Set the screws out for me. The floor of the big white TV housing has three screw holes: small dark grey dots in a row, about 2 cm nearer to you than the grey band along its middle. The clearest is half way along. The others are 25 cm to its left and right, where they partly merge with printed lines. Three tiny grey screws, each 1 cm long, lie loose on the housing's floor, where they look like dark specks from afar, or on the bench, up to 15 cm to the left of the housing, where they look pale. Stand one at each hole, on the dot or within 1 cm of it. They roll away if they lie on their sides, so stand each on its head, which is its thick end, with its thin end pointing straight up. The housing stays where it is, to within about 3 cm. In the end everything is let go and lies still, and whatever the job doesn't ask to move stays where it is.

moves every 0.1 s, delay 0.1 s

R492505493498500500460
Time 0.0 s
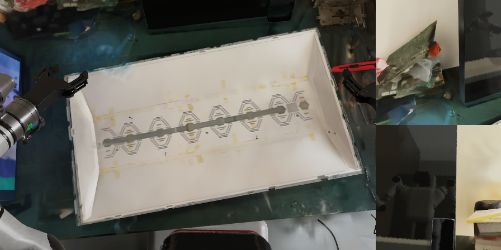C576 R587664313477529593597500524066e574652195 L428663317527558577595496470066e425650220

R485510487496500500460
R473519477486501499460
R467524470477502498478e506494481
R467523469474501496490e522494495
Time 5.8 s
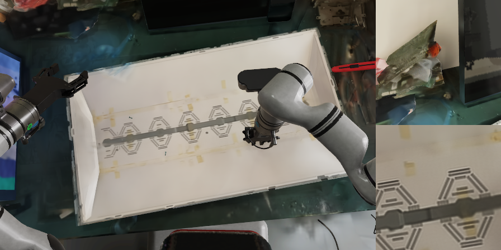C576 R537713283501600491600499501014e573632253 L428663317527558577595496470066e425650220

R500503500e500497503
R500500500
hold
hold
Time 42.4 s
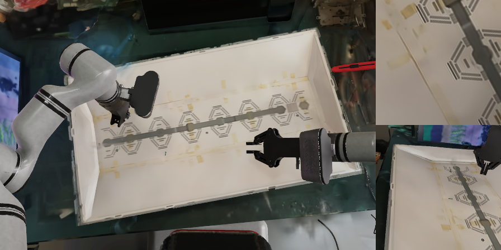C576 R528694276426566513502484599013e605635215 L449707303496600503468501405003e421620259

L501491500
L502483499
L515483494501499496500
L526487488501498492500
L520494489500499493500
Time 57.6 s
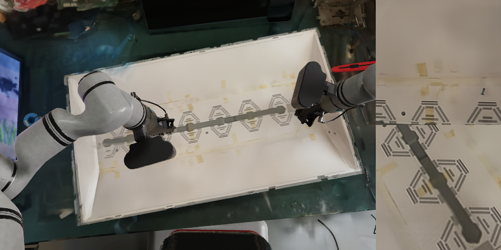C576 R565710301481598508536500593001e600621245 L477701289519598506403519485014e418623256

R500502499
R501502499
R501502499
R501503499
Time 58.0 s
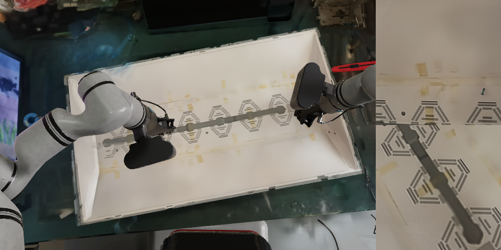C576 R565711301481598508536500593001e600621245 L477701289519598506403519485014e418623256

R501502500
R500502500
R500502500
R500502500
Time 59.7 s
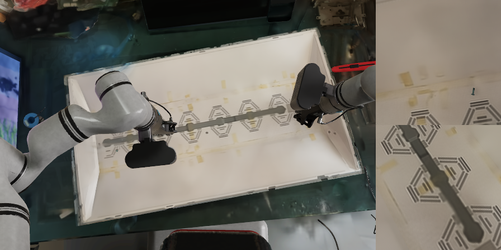C576 R565711300481598508536500593009e600621245 L476705289508600505400507506014e424621259

R500495500 L502508500500512507500
R500493500 L503509500500509504500
R500495501 L502506500500504502500
R500495501 L503502500
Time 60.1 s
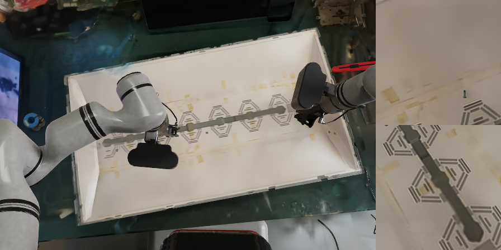C576 R565710300481598508536500593009e600621245 L476708289501600504402500519014e429621262

R500493501 L502500501
R499492501
R499492501
R499492501
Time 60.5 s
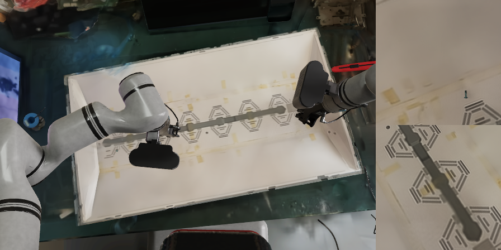C576 R565708300481598507536500593009e601620245 L476708289501600504402500519014e429621262

R500492502
R500495502
R500498501
hold
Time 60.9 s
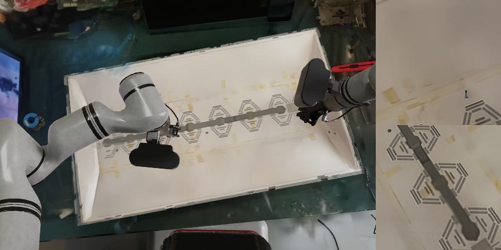C576 R566706300481598508536500593009e602619245 L476708289501600504402500519014e429621262

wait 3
L500500497
L500501495
L499502494
L498502494
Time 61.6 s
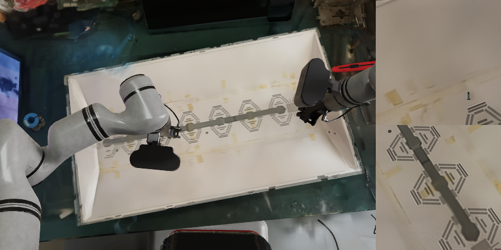C576 R565705300481598508536500593009e602619245 L476708288501600505402500519014e429621261

L498502493500499500500
L498501494
L497501494
L497502494500499501500
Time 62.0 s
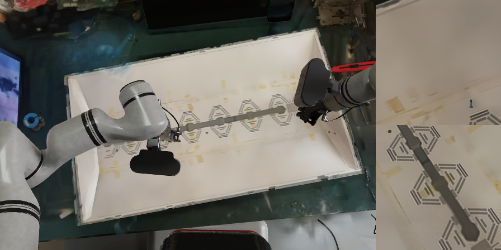C576 R565705300481598508536500593009e602619245 L477708285502600505402501518014e428622261

L497502494
L498501494
L499501493499499500500
L498502494
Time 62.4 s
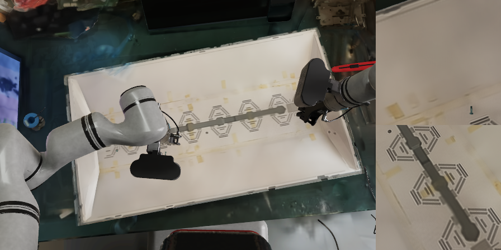C576 R565705300481598508536500593009e602619245 L476709283501600504401500517014e427623260

L498502493
L499502492500499500500
L498502494
L498502494
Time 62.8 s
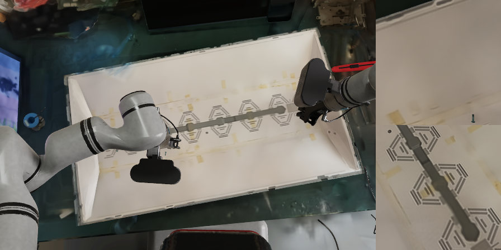C576 R565705300481598508536500593009e602619245 L476709281502600504401501516014e427624259

L498502494500499501500
L498502494
L499504495
L499506496
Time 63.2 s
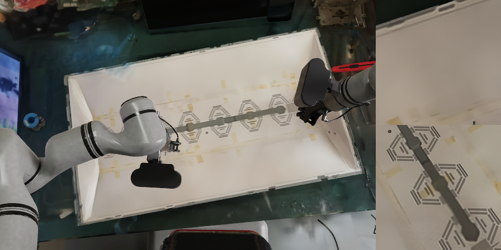C576 R565705300481598508536500593009e602619245 L476710279501600504401500515014e426625258

L500505497
L500504499
L499503500
L499503500
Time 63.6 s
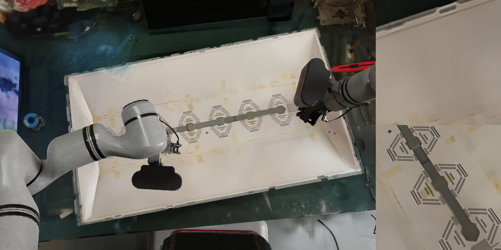C576 R565705300481598508536500593009e602619245 L476712279501600504401500515014e426625258

L499503499
L499503499
L499503499
L499503500
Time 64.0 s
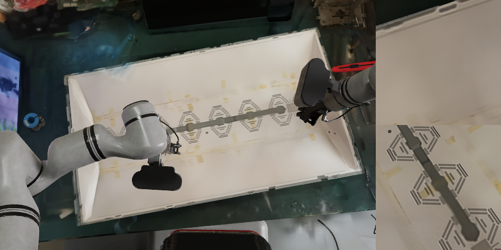C576 R565705300481598508536500593009e602619245 L476713279501600504401500515014e426626258

L499503500
L499503500
L500500500
hold
L500499500
hold
L499500500
L498500500
L498501499
L498503499
L499503499500500500495
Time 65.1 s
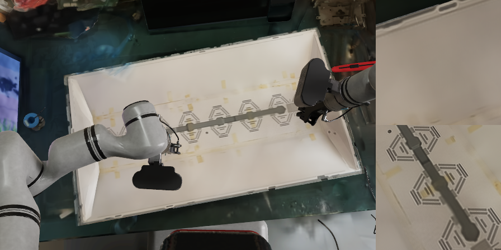C576 R565705300481598508536500593009e602619245 L476713279501600504401500515013e427626258

L499504499500500500495
L498503499500500500495
L499502499500500500495
L500502499
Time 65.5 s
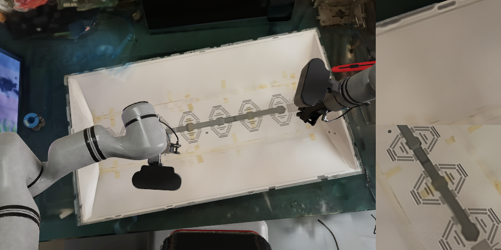C576 R565705300481598508536500593009e602619245 L475714279501600505401500515003e426626257

L500502499
L500501499
L500501499
L500500499499500500506
L500498499
L500493499
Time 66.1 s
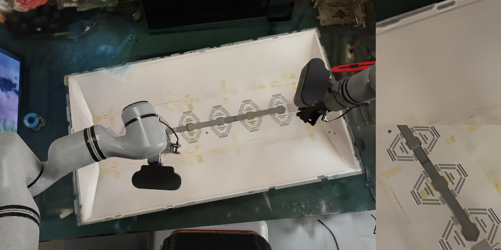C576 R565705300481598508536500593009e602619245 L476714279501600504401500515003e426626258

L499489499
L499485500
L499483500
L499489501
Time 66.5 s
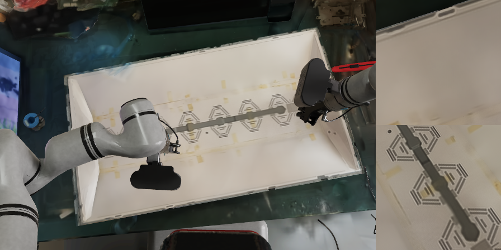C576 R565705300481598508536500593009e602619245 L476708278501600504401500515003e426624259

L498496501
hold
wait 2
L501491499
L503482499
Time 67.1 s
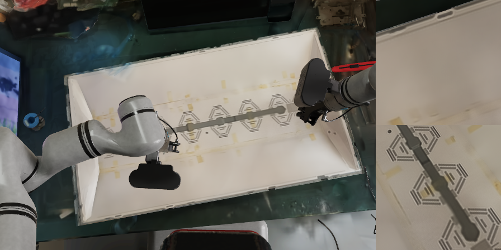C576 R565705300481598508536500593009e602619245 L476706278501600504401500515003e426623259

L507485500501495497500
L509491500501490494500
L510497499500486492500
L510499500500484491500
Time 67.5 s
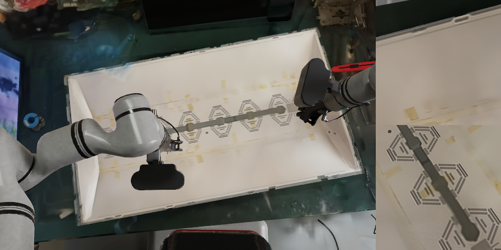C576 R565705300481598508536500593009e602619245 L479701278506600505400506505003e424623259

L509500500499483491500
L508500500498483490500
L508501500498484490500
L507502499497484491500
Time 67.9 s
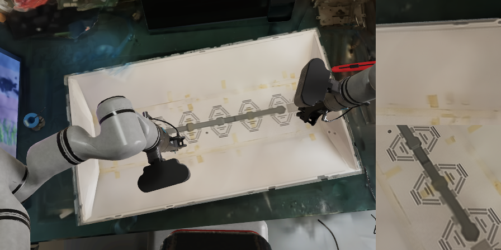C576 R565705300481598508536500593009e602619245 L483701278520598506405521478003e420627253

L508502499497484491500
L508501499497484490500
L508501499496484490500
L507502499495484490500
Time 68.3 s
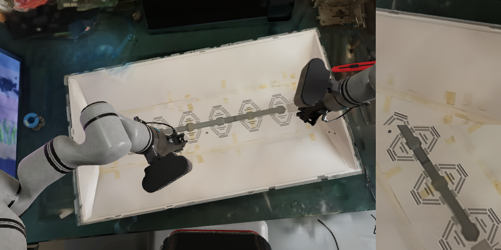C576 R565705300481598508536500593009e602619245 L486701278531595507416531456003e416632247

R487496494501498503500 L508502499494484489500
R475492488501496507500 L508502498494484489500
R469491484502494511500 L507502498494486491500
R470492483503494512500 L507502498494488492500
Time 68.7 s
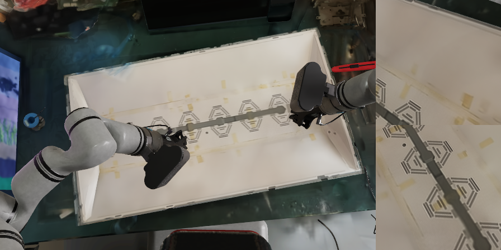C576 R557702297472596508530501595009e603620242 L489702278543590508432537437003e414636239

R474493485502495511500 L506501499495490493500
R473493485502494512500 L506501499495489492500
R468492484504493514500 L507501499494488491500
R477495487502495511500 L505502498495491494500
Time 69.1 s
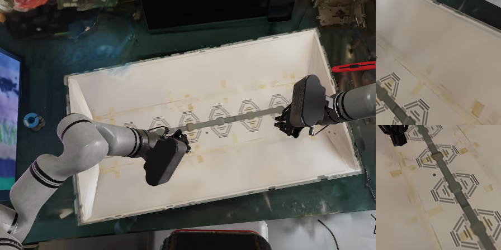C576 R547699292457590509522500598009e605623237 L491702278550586508445539426003e413639235

R478495488503496511500 L506502499494491493500
R472492487505494515500 L508501500492488491500
R479495487502496511500 L505501499495491494500e505509488
R479495489502497511500 L506501498494492494500e506509488
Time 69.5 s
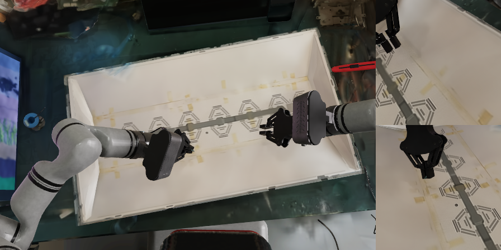C576 R537697286442581510514498599009e606628230 L494702278557582509460537416003e414641230

R472491487506494514500 L507501498492489491500
R479495488503496510500 L505501499494492493500
R478495489503497510500 L506501499494493494500
R471492487506496513500 L508501500492491492500
